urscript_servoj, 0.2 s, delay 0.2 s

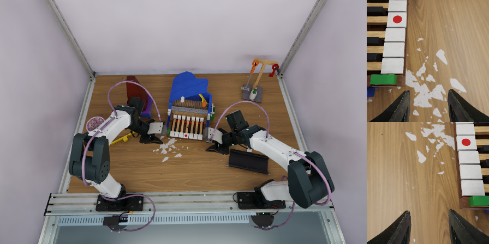R joints 26 78 43 -28 -37 -48, 221 -86 106, 6 70 -71, 99 -11 -3, 36. L joints -13 95 62 -54 43 83, 260 127 107, -11 -67 -73, -99 14 2, 36. Camera -146 26 968, 50 0 -87, -1 -100 -1
servoj([0.4462, 1.3646, 0.7483, -0.4928, -0.6528, -0.8430]) # right
rq_move(152) # right
servoj([-0.2272, 1.6515, 1.0865, -0.9424, 0.7458, 1.4516]) # left
rq_move(152) # left

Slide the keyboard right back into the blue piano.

servoj([0.4836, 1.3869, 0.7162, -0.3786, -0.6261, -0.7663]) # right
servoj([-0.2714, 1.6349, 1.0193, -0.8437, 0.7646, 1.3727]) # left
rq_move(153) # left
